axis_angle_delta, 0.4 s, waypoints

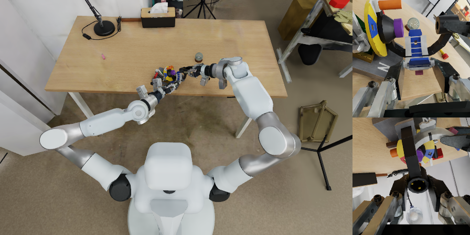R 567 -60 121, 44 79 -43, -80 56 21, 28. L 528 -21 64, 77 -59 -26, -32 -70 64, 38. Camera -131 -18 877, 48 -1 -88, 0 -100 1

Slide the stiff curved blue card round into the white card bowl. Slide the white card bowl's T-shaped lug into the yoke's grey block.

right position: 0.0 0.0 0.0; rotation: 0.97 -0.16 -0.18 0.1; gripper: 1.5
left position: 0.4 -0.4 0.1; rotation: -0.70 0.45 -0.55 0.9; gripper: 2.6
